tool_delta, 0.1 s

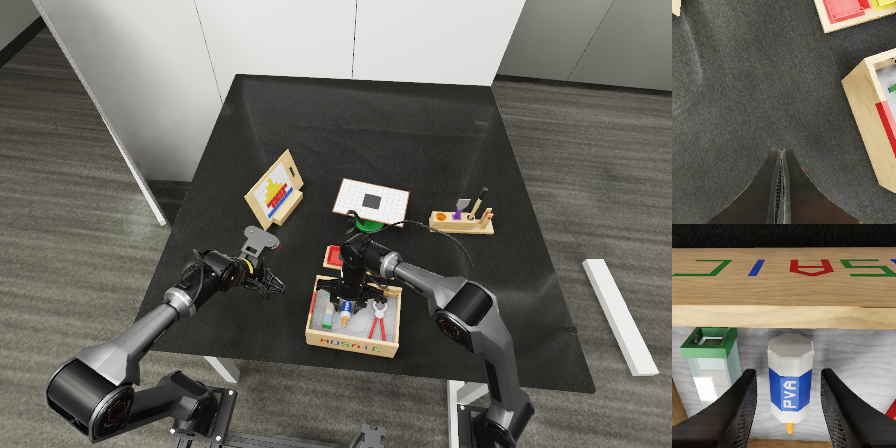R 45 928 386, -8 98 -18, 99 5 -15, 39. L -150 809 413, 22 88 41, 89 0 -46, 0. Camera 999, 2 82 57, 100 -2 0

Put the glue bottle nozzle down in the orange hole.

R505502503501501500501 L500500500
